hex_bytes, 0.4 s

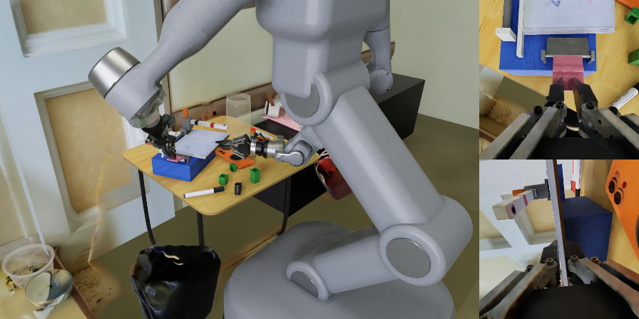R -82 640 1297, -98 0 22, 0 100 0, 11. L -221 609 1138, 19 86 47, 93 0 -37, 13. Camera 713, 0 48 88, 100 0 0

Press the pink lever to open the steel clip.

7FC80680E800800800FFF7B180387B800800800DCF
